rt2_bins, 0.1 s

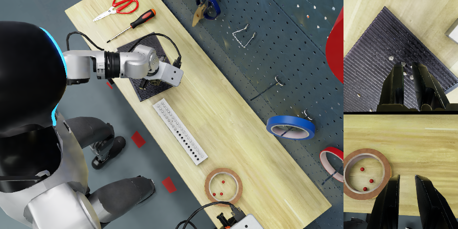R 264 -324 102, 70 7 -71, 10 -99 -1, 17. L 294 128 25, 15 -5 -99, -79 -60 -9, 11. Camera 144 -193 873, 15 23 -96, 85 -53 0

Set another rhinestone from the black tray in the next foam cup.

0 128 128 128 128 128 128 203 128 128 128 128 128 128 223
